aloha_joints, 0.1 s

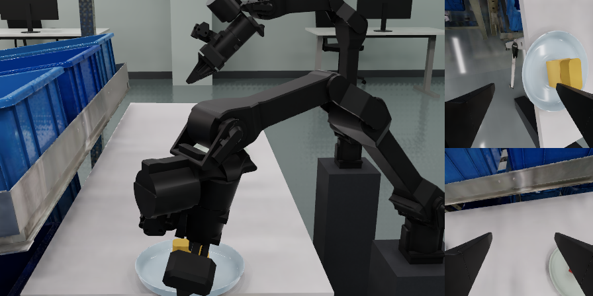R joints 16 90 88 -42 7 20, 428 -147 251, 72 8 -69, -5 -98 -17, 86. L joints 32 135 125 -78 24 39, 429 439 76, 23 -33 -92, -17 -94 29, 86. Camera 410 1124 472, -4 -95 -30, -100 4 0
[0.554, 2.355, 2.173, -1.365, 0.412, 0.685, 1.00, 0.284, 1.579, 1.530, -0.724, 0.121, 0.355, 1.00]

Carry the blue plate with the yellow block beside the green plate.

[0.554, 2.355, 2.173, -1.365, 0.412, 0.685, 1.00, 0.461, 1.774, 1.652, -0.682, 0.180, 0.587, 1.00]
